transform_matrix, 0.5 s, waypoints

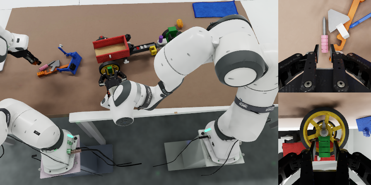R 307 134 85, 92 21 -34, -21 98 4, 39. L 394 526 78, 17 -18 -97, -75 -67 0, 26. Camera -235 17 914, 44 -3 -90, -6 -100 0
right matrix: -0.336 -0.214 0.917 0.307 -0.038 0.976 0.213 0.134 -0.941 0.036 -0.337 0.085; gripper: 0.039
left matrix: 0.645 -0.746 0.165 0.394 -0.724 -0.666 -0.180 0.526 0.244 -0.004 -0.970 0.078; gripper: 0.026

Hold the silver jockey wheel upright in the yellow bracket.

right matrix: -0.328 -0.216 0.919 0.305 -0.040 0.976 0.215 0.132 -0.944 0.033 -0.329 0.097; gripper: 0.040
left matrix: 0.645 -0.746 0.165 0.394 -0.724 -0.665 -0.181 0.526 0.245 -0.003 -0.969 0.078; gripper: 0.027
